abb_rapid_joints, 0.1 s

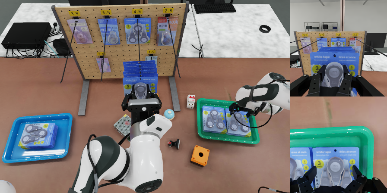R joints 23 18 -25 -136 21 151 -11, 501 -545 46, 0 2 -100, -14 -99 -2, 89. L joints 35 -84 -80 -124 -16 153 -64, 403 14 446, 99 6 -14, 6 -100 -1, 47. Camera -4 -2 1010, 55 0 -84, 0 -100 0
T_ROB_R: MoveAbsJ [22.9,17.7,-25.4,-136.3,21.4,151.1,-10.9], vmax, fine, tool0;
T_ROB_R: g_MoveTo 89.4;
T_ROB_L: MoveAbsJ [34.5,-83.6,-79.8,-123.8,-15.9,153.0,-63.9], vmax, fine, tool0;
T_ROB_L: g_MoveTo 47.0;

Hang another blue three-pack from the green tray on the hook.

T_ROB_R: MoveAbsJ [22.5,19.7,-25.0,-135.0,21.7,151.7,-11.2], vmax, fine, tool0;
T_ROB_L: MoveAbsJ [34.6,-81.6,-80.0,-123.5,-16.2,153.1,-63.1], vmax, fine, tool0;
T_ROB_L: g_MoveTo 7.4;
